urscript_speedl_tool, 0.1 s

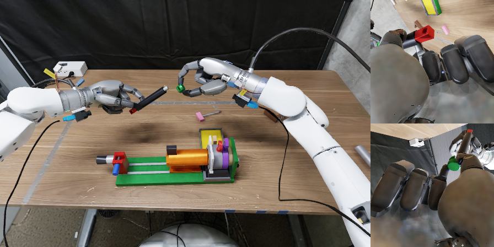R -13 380 478, -79 61 -4, 32 34 -88, 19, tips -54 -151 226, -53 -179 225, -27 -140 130, -8 -146 121, 9 -152 116. L -140 431 463, 85 41 -34, 14 44 89, 17, tips -57 158 216, -58 185 217, -28 152 127, -8 158 118, 9 162 111. Camera 642, -1 74 67, 100 2 0

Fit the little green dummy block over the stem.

speedl(in_tool([-0.048, -0.050, 0.029, 0.03, -0.08, 0.34]), a=5) # right
rq_move(225) # right
set_thumb([0.000, 0.000, 0.000]) # right
set_index([0.000, 0.000, 0.000]) # right
set_middle([0.000, 0.000, 0.000]) # right
set_ring([0.000, 0.000, 0.000]) # right
set_little([0.000, 0.000, 0.000]) # right
speedl(in_tool([0.000, 0.000, 0.000, 0.00, 0.00, 0.00]), a=5) # left
rq_move(230) # left
set_thumb([0.000, 0.000, 0.000]) # left
set_index([0.000, 0.000, 0.000]) # left
set_middle([0.000, 0.000, 0.000]) # left
set_ring([0.000, 0.000, 0.000]) # left
set_little([0.000, 0.000, 0.000]) # left
